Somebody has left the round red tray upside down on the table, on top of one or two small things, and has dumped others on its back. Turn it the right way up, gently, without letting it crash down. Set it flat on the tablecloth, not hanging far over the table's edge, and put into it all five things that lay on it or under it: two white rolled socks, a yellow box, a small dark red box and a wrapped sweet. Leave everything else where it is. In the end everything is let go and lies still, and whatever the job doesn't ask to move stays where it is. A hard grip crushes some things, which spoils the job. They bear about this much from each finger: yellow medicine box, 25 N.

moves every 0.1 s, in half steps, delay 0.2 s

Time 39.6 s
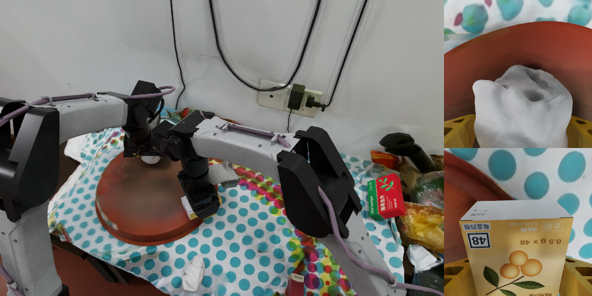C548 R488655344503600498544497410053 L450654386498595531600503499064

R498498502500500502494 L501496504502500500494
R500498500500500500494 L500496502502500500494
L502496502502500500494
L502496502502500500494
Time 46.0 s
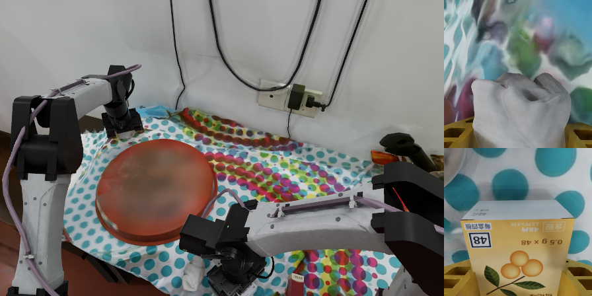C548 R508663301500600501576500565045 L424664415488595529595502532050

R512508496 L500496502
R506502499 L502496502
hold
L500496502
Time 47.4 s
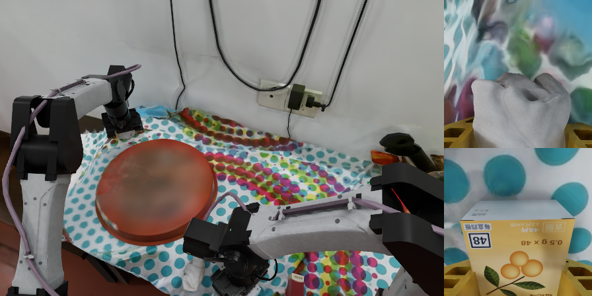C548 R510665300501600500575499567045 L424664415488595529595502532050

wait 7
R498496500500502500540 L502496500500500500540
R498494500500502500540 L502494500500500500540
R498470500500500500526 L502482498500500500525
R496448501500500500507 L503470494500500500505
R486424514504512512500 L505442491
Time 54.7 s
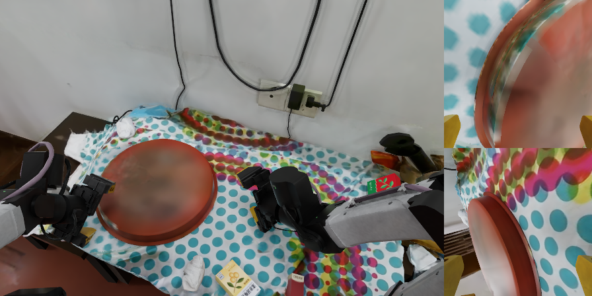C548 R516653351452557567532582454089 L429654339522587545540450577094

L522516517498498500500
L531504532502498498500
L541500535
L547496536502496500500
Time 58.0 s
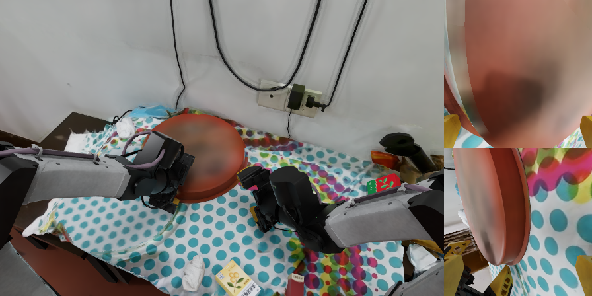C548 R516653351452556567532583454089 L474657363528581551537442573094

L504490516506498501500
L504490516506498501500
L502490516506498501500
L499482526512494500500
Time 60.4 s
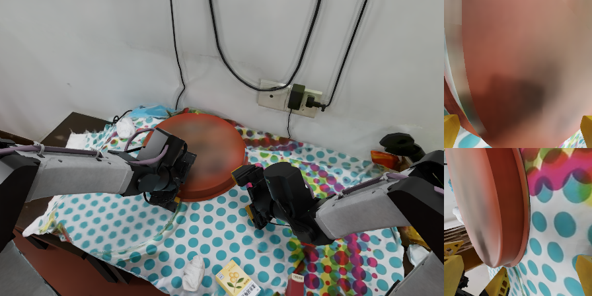C548 R513656354449558564534581452089 L475657363526583550538444574094

R484484532506494501500 L502372578541488490500
R486486532504496499500 L502372578541488490500
R488484530506496501500 L502374578543488488500
R493482521506498501500 L502378576543488488500
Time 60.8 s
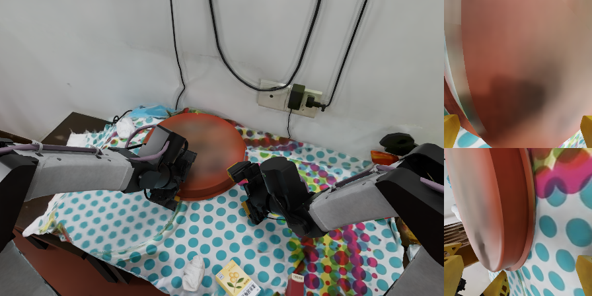C548 R511656357448559562535581453089 L475656363525584549538445574094

R490486528506496499500 L502370576543488490500
R490484528506496501500 L502370576543488488500
R489484526506498501500 L502370576543488488500
R493484521 L502376576543488488500
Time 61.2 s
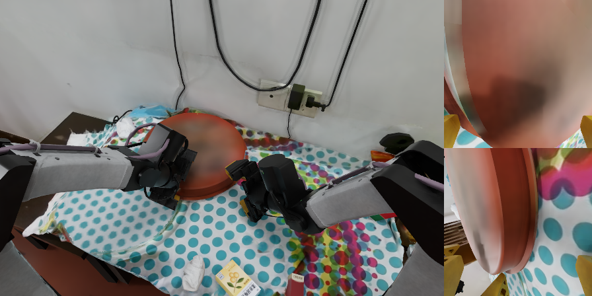C548 R510656358447558561536581454089 L475655363525584549538445575094

R488484530506498501500 L502370576541488490500
R488482530506498501500 L502370576541488490500
R490482528506498501500 L502374576543488488500
R493482521506498499500 L500380577543488488500
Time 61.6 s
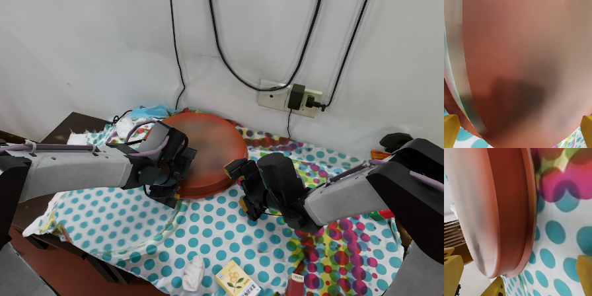C548 R509656359446558561536581454089 L475653364524584549538445575094

R493484523 L500374577543488490500
R493484523 L500374575543488488500
R495486523 L500374577543488488500
R495488523 L500372577543488490500
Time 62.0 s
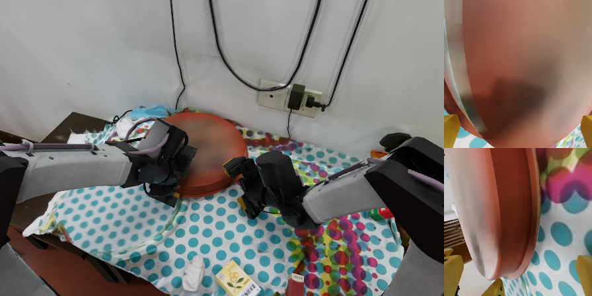C548 R508656360446558561536581455089 L475652364524584549538445575094

R495488523 L500376577541488490500
R495486523 L500378575541488490500
R495484523 L500376575543490490500
R495486523 L500376575543488488500
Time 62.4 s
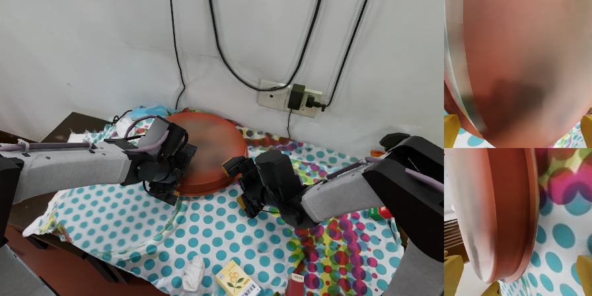C548 R508656360446558561537581455089 L475650364524584549538445575094

R495486521 L500372577543488490500
R498488516 L500376575541488490500
R499494508 L498374575541490490500
R501498504 L498376575541490490500
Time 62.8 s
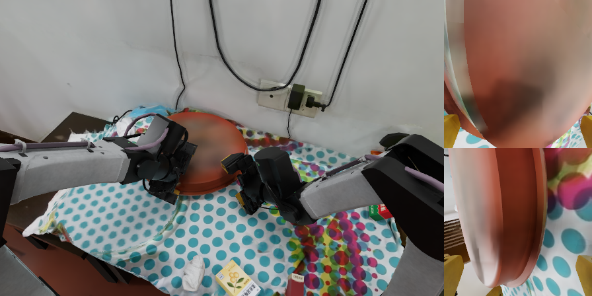C548 R507655362445557561536582456089 L475649364524584549538445575094

L498376575543490490500
L498378575541490490500
L498380575541490490500
L498382575541490490500
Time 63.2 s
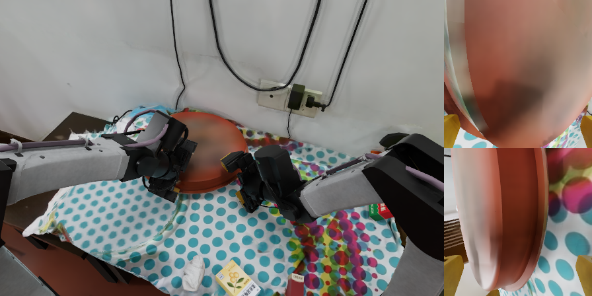C548 R507654363446557562537582457089 L475647364524584549538445575094

L496386573541490490500
L496386573541490490500
L496386573541490490500
L496388573541490490500
L496388573541490490500
L496390573541490490500
L496390573541490490500
R493504507 L496390573541490490500
R486506514 L496390573541490490500
R473508528 L496390573541490490500
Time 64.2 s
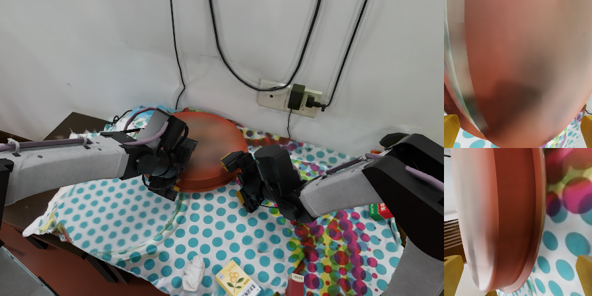C548 R507654363446557562537582457089 L476646364525584549538445575094

R463506537 L496388573541490490500
R455504542 L496390573541490490500
R451502543 L496390573541490490500
R467492527503498504500 L499414555531492492500
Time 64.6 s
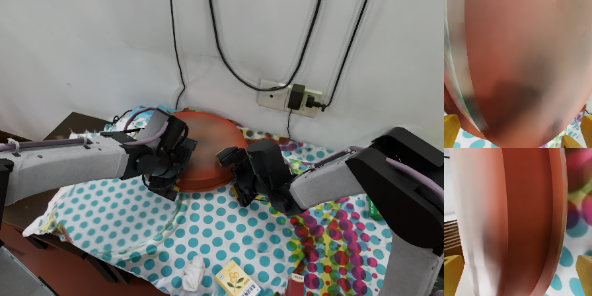C548 R503656369446557562537582456089 L476646364525584549538445575094

R483484510505500507500 L501440536521496493500
R492486497505500505500 L501442534521496493500
R491476493507498509500 L497450508514498496500
R491464491512498513500 L493458481506502497500
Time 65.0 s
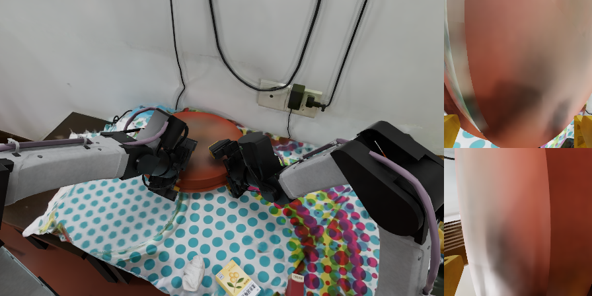C548 R499655374445556562536583457089 L476646364525584549538445575094

R492450489516498516500 L489446463506502497500
R494438489519500520500 L484450442
R494420489521500523500 L483452434494500503500
R492398489526500527500 L480458428487500506500
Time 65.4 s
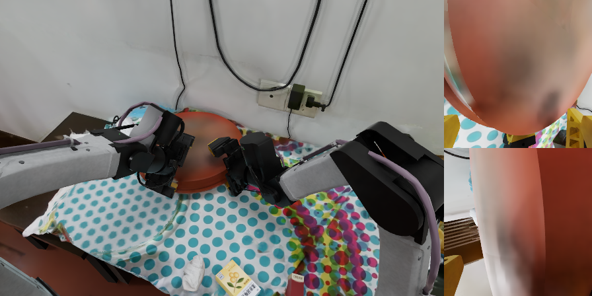C548 R499652375443550565533587462090 L475640363526582552537442573094

R490380487533500532500 L463474438487504510500
R492376483535502534500 L456474457495510507500
R493394477528504531500 L442480455497514508500
R494410471524506525500 L431494449493520511500
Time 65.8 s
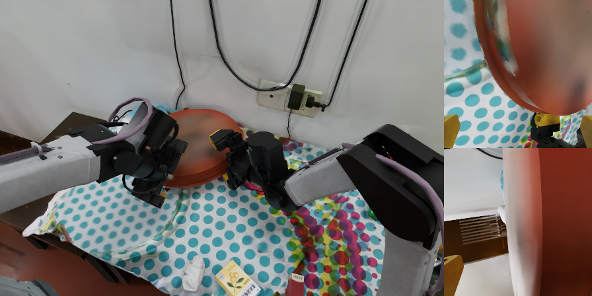C548 R498641376438533571521594475090 L470635352522587545541450576094

R495418466521506523500 L423508440490522513500
R498432472517506518500 L443518449491520511500
R498426470516510516500 L447520449491520511500
R495418466516512516500 L438522442487522512500
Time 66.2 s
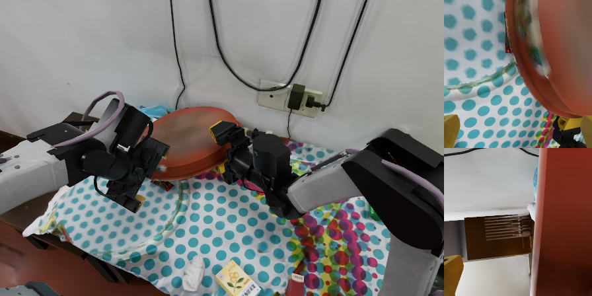C548 R496631374436517575510598486090 L460630346520588543547453575094

R493404461519514518500 L424522433486522514500
R498414468517512518500 L447518449491520509500
R497410464519516518500 L453522450491522509500
R494408458519520520500 L446528445487522512500
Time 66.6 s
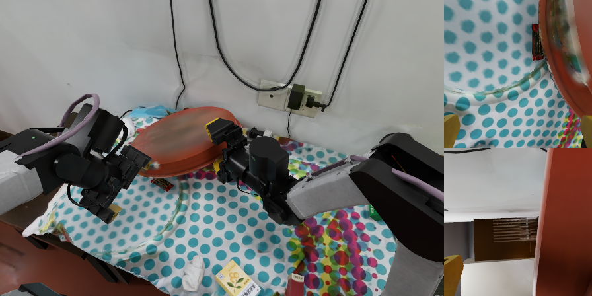C548 R494624371438510578506599492090 L449631340517591538555459573094

R494412458519518518500 L448528446487520512500
R494402458520520517500 L460530455491520509500
R495394460520524517500 L466536460491520507500
R495398462520520517500 L473538461489516506500
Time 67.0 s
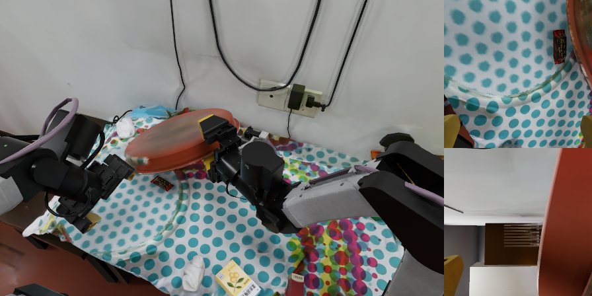C548 R490616366443502582501600498090 L441631335515593534561465571094

R486380474523520519500 L484538468490514503500
R481368482523522519500 L492538473492512503500
R482376486519518518500 L497536474492508501500
R480386499516516516500 L497530480494506499500
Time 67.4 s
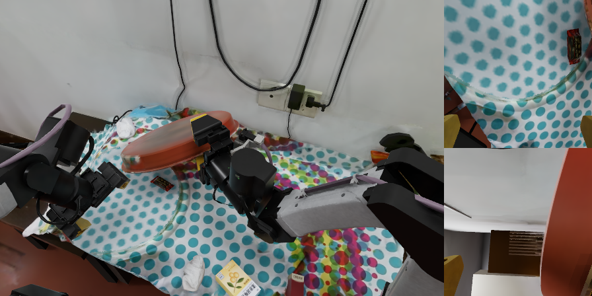C548 R486609362449496586499600504090 L437635332513594531566468568094

R478390515516514514500 L498526484496504499500
R480400517516512514500 L498524484
R477418525513506510500 L500522482
R475432538511502509500 L500518482
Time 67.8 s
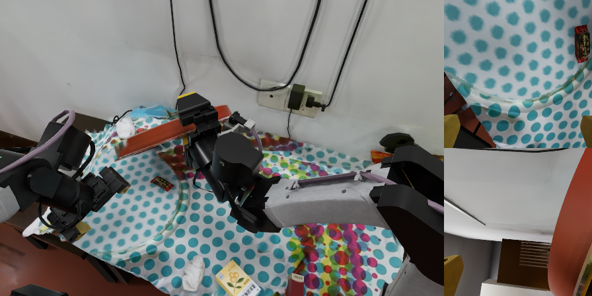C548 R481595364456487589494599511090 L437637331513594530568469567094

R476438533511498509500 L500518484
R480444545511496509500 L500518484
R477450554511496507500 L500518484
R476456548511496507500 L500512486
